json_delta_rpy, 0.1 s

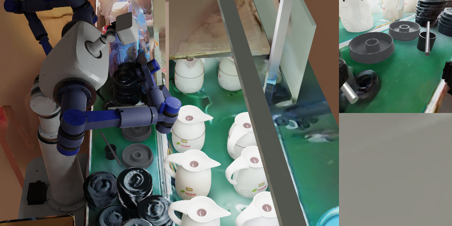R 391 -6 148, 48 -18 -86, -36 -93 0, 59. L 29 146 126, 64 -70 -31, -74 -67 0, 81. Camera 271 -1568 1774, 5 70 -71, 100 -7 0

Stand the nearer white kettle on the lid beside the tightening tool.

{"right": {"position": {"x": 2.5, "y": -1.7, "z": -1.0}, "grip": 0.60}}
